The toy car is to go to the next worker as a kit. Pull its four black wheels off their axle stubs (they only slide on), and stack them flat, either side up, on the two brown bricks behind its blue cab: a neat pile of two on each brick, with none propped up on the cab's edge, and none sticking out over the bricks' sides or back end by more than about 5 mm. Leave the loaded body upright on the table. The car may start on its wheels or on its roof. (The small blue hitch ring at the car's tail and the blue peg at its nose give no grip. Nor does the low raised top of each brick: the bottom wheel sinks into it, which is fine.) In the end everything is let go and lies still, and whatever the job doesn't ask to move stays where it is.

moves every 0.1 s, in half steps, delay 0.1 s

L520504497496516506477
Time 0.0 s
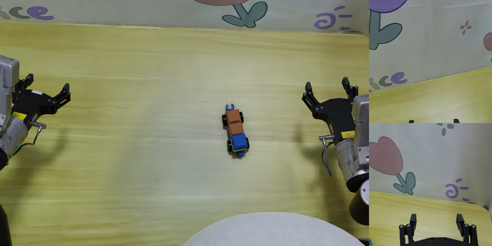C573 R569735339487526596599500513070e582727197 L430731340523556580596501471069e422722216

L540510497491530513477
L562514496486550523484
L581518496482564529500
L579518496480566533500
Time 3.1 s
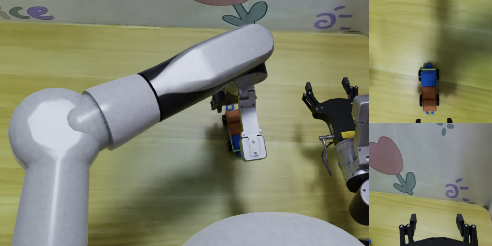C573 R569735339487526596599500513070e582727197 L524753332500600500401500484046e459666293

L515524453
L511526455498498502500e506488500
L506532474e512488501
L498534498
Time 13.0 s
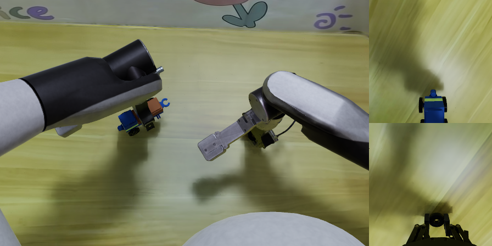C573 R537769322498600501451499587024e603690277 L475751328500600500451499587030e424645285

R498526500e493488510
R496510496e497482510
hold
hold
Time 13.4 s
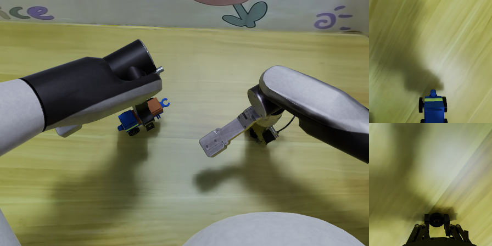C573 R538772323500600500450500587024e601687279 L475751328500600500451499587030e424645285

hold
R498502500
R498506500
R500508500
R500500500
hold
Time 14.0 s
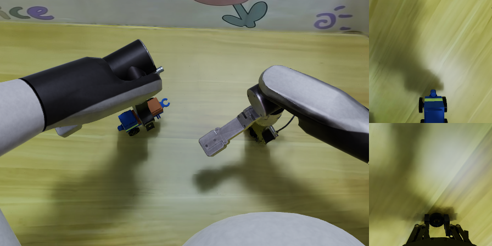C573 R538772323500600500450500587024e601687280 L475751328500600500451499587030e424645285

R500498500
hold
R500500500500500500515
R500500498500500500515
R496474498502500502511
R492446495506500502500e517450509
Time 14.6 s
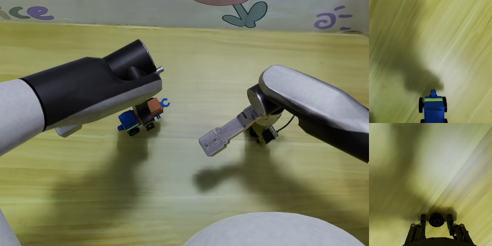C573 R537771323500600500450500587037e602686279 L475751328500600500451499587030e424645285

R460450493527500514500e532458496
R436466492546498523500
R426486467546498527500
R424490463546498529500
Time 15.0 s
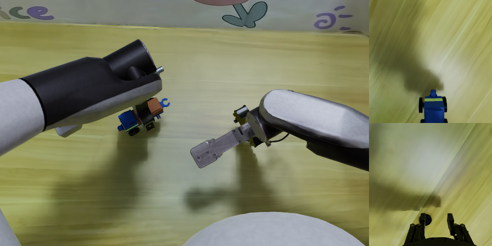C573 R528763323488596524453473584038e607683277 L475751328500600500451499587030e424645285

R421492460544498529500
R423494460544498527500
R421496458544498527500
R419498454542498529500
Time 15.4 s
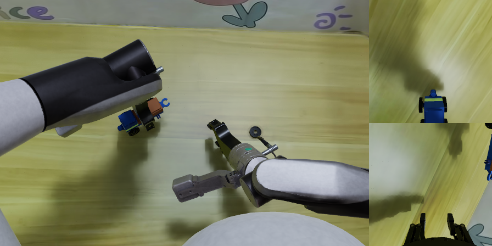C573 R512759319469576558462435566038e608694270 L475751328500600500451499587030e424645285

R419498454542498529500
R421500454542498527500
R421502456542500527500e450598412
R421504458542500527500e443596400
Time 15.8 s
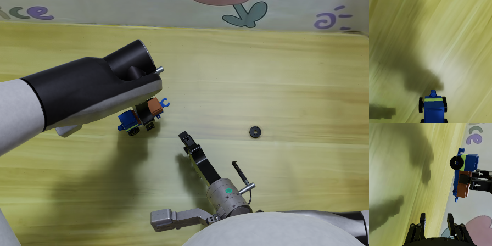C573 R495754314456542579478409535038e601711260 L475751328500600500451499587030e424645285

R423506458540500529500
R422502462542500527500
R437506490527500518500
R451508517511500511500e438526470
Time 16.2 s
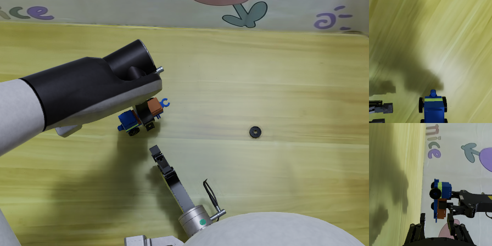C573 R479753307450505586497400504038e588726243 L475751328500600500451499587030e424645285

R476498524508502505500e465512484
R494502506
hold
hold
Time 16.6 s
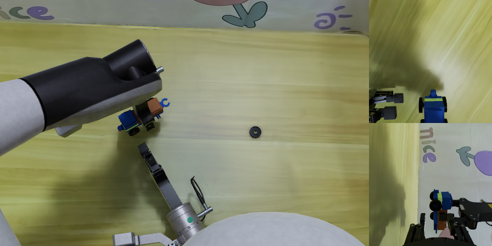C573 R475753310450500587500400500038e581729240 L475751328500600500451499587030e424645285

hold
R493498518
R484498535
R479496547
R479496549
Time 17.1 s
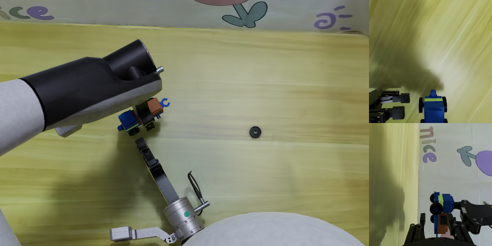C573 R473754314450500587500400500038e579729242 L475751328500600500451499587030e424645285

R483496537
R488496525
R493498512498500500480
R498498506498500500480
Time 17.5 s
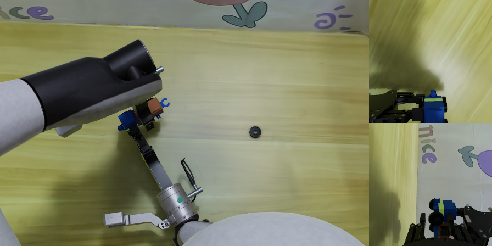C573 R470753320450500587500400500035e576728245 L475751328500600500451499587030e424645285

R500498502500500502487
R500500502500500502494
R500502502500500500494
R500500500500500500494
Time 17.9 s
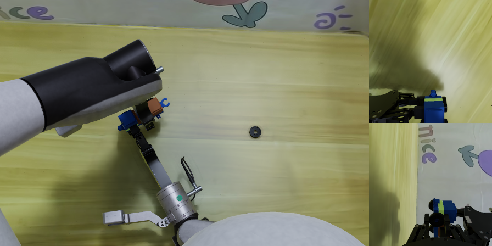C573 R470753321451500587500400500024e575728245 L475751328500600500451499587030e424645285

R507500488500500500504
R514500475
R535504454494500496500
R554506442488500493500
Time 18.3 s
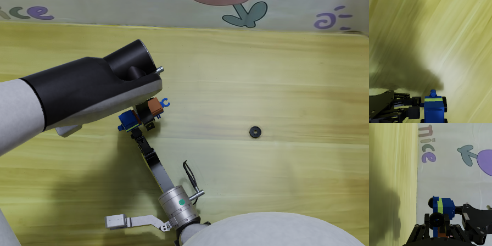C573 R472753317451501587500400501024e579728244 L475750328500600500451499587030e424645285

R570512469469500484500
R578516500454498475500e588462530
R583498522456498473500e581452544
R584500526456500473500
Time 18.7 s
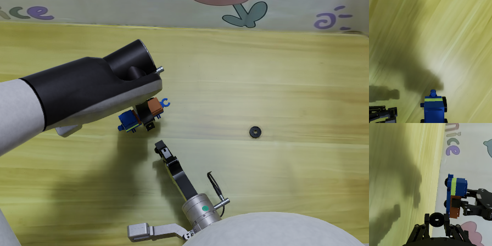C573 R486757312453531583486405527024e594723247 L475750328500600500451499587030e424645285

R584496528456500475500
R584494530458500473500
R582494532458500473500
R580494534458500473500e525446546
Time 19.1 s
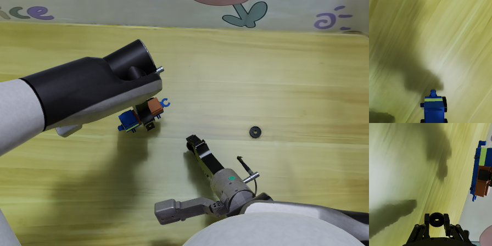C573 R503760315463567564468426559024e605711258 L475750328500600500451499587030e424645285

R582494534458500473500e515448543
R582498532456502473500
R584496536456502471500
R582498534456502473500
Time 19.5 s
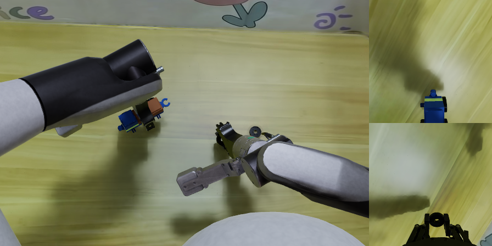C573 R520762318479592534455460580024e607700267 L475750328500600500451499587030e424645285

R580500534458502473500
R580502532456500473500e473410568
R550520524471500482500e478426555
R534528532495502488500
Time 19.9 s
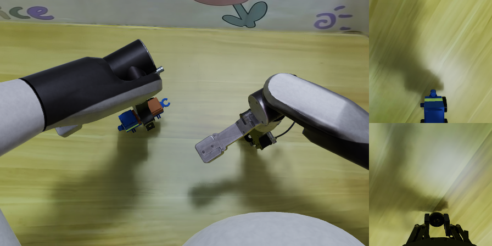C573 R534765319495600502450495587024e604689277 L475750328500600500451499587030e424645285

R510532505
R502524498
R500512498e497482510
R500506498e499480510
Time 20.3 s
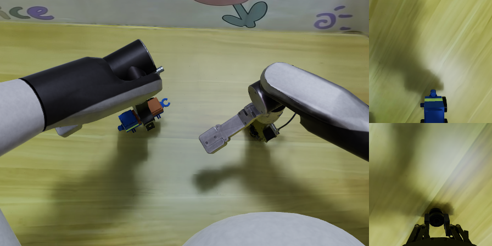C573 R537770323499600500451500587024e601686280 L475750328500600500451499587030e424645285

R504496506
hold
hold
hold
R500500500500498500515 L500500500500482500500
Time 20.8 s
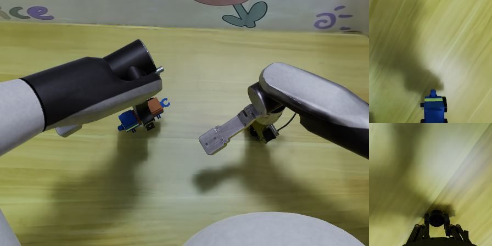C573 R538770323500600500451500587024e601684281 L475750328500600500451499587030e424645285

R500498500500498500515 L500500500500466500500
R496472500504500502511 L502500498498444498500e502494500
R494446500508500503500e515448509 L502500500498424498500e514476501
R472452498527498512500e532454496 L496496506502412502500
